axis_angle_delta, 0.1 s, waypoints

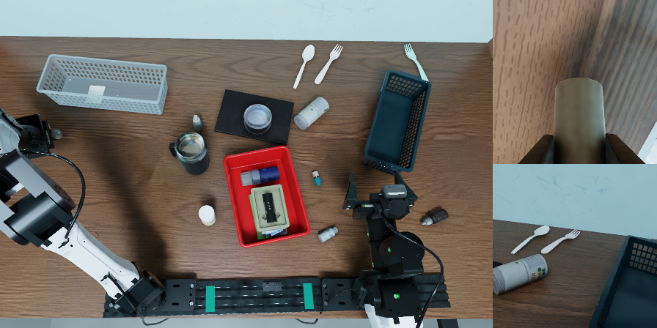R 241 -249 188, 100 -2 -4, -1 -99 11, 92. L 399 556 57, 43 3 -90, 88 23 43, 26. Camera 4 45 891, 36 -2 -93, -1 -100 2

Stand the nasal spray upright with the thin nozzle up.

right position: 0.0 0.0 0.0; rotation: -0.20 -0.98 -0.01 0.1
left position: -0.2 1.0 1.4; rotation: -0.77 -0.04 0.63 44.3; gripper: 1.5
